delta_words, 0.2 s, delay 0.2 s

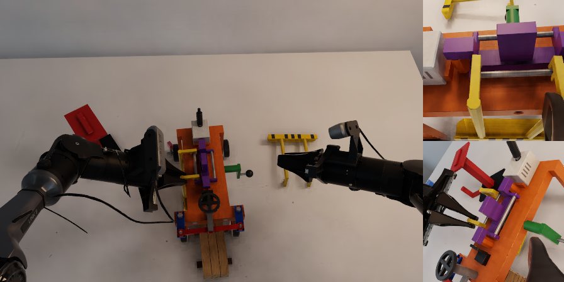R 143 629 359, -84 38 40, 54 67 51, 22. L -63 681 345, 76 63 16, 11 12 -99, 8. Camera 813, 0 84 54, 100 0 0

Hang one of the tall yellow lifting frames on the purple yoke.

R right 0 open 1 L right 1 near 5 tipnear 2 close 8
